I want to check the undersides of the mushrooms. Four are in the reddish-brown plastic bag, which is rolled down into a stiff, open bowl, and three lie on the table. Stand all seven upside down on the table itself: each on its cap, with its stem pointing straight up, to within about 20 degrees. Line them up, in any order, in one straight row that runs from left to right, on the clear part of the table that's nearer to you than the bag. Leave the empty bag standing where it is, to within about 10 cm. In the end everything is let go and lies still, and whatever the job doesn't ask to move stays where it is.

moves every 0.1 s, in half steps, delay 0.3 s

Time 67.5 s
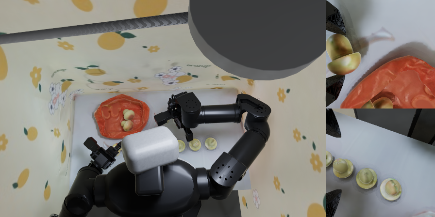C572 R525803309511590457457543579092e590729312 L434841298510594533566469569072e399759200

L500504500500502500521
L500504498500500500517
L500504498500500500508
L500502496
L500502496
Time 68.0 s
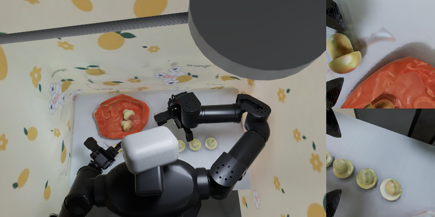C572 R525803309511590457457543579092e590729312 L434843298511594532566469568087e398759201

hold
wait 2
L494476494
L489450485
L485434487
L483434485
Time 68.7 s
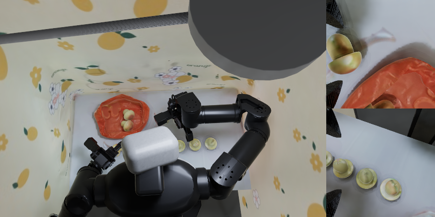C572 R525803309511590457457543579092e590729312 L434842297511594532566469568092e398758200

L489456491498486496500
L492480497497474490500
L498492500495468486473
L496496498495464486473
L500498500495464486478
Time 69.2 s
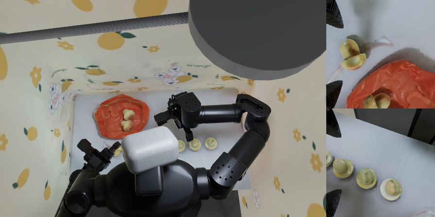C572 R525803309511590457457543579092e590729312 L431830294512594532561468573092e397752195

L500498498493464483491
L500498500493464483500
L496498500493464485500
L498498500495464486500
L498498502495464486500e512500495
